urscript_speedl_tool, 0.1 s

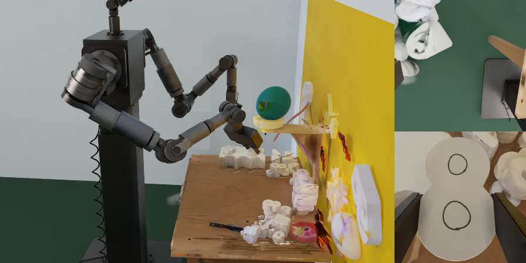R 243 780 1905, 44 78 45, 72 0 -70, 42. L 170 755 2242, 1 100 -4, -12 -4 -99, 80. Camera 896, 0 34 94, 100 0 0

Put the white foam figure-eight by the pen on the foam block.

speedl(in_tool([0.141, -0.113, 0.137, 0.19, -0.05, -0.22]), a=5) # right
rq_move(139) # right
speedl(in_tool([0.000, 0.000, 0.000, 0.00, 0.00, 0.00]), a=5) # left
rq_move(0) # left
